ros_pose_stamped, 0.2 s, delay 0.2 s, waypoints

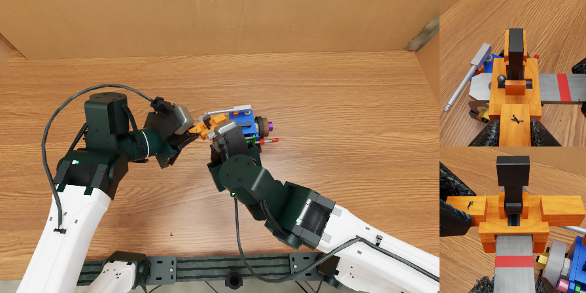R 264 31 274, 78 40 -49, 46 -89 1, 22. L 294 92 281, 41 -78 -48, -89 -46 0, 16. Camera 62 39 785, 37 -2 -93, -3 -100 1
right_pose: {position: {x: 0.2638, y: 0.0313, z: 0.2736}, orientation: {x: -0.837, y: -0.208, z: -0.492, w: 0.115}}
right_gripper: {position: 0.0220}
left_pose: {position: {x: 0.2940, y: 0.0918, z: 0.2811}, orientation: {x: 0.736, y: -0.447, z: 0.436, w: 0.263}}
left_gripper: {position: 0.0158}

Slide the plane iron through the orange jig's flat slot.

right_pose: {position: {x: 0.2725, y: 0.0359, z: 0.2725}, orientation: {x: -0.838, y: -0.209, z: -0.491, w: 0.112}}
right_gripper: {position: 0.0205}
left_pose: {position: {x: 0.2932, y: 0.0911, z: 0.2817}, orientation: {x: 0.736, y: -0.445, z: 0.435, w: 0.264}}
left_gripper: {position: 0.0000}
